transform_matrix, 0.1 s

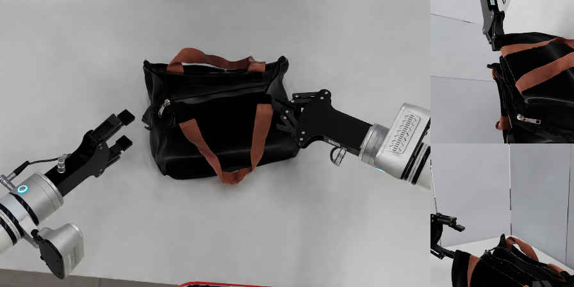R 401 -41 185, 40 89 -22, 91 -41 0, 4. L 338 188 183, 74 -58 -34, -32 14 -94, 59. Camera 104 30 1000, 27 2 -96, 9 -100 0
right matrix: 0.089 0.912 0.401 0.401 0.196 -0.411 0.891 -0.041 0.977 0.000 -0.215 0.185; gripper: 0.004
left matrix: -0.590 -0.319 0.741 0.338 -0.803 0.141 -0.579 0.188 0.081 -0.937 -0.339 0.183; gripper: 0.059

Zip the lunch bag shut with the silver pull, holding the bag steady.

right matrix: 0.105 0.911 0.399 0.399 0.238 -0.412 0.879 -0.047 0.966 0.003 -0.260 0.168; gripper: 0.003
left matrix: -0.585 -0.296 0.755 0.341 -0.811 0.173 -0.560 0.190 0.035 -0.939 -0.341 0.183
